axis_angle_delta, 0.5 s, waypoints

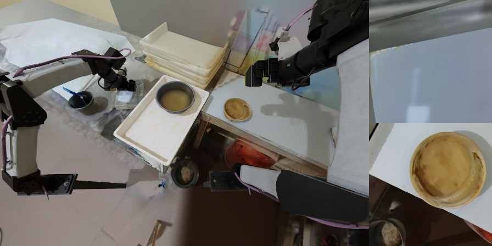R 273 -444 318, 48 -2 -88, -1 -100 2, 94. L 469 148 72, 33 3 -94, -1 -100 -3, 94. Camera -24 -175 609, 46 -2 -89, -2 -100 1

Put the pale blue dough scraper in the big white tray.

left position: 0.0 0.0 -3.1; rotation: 0.52 0.01 -0.86 0.4
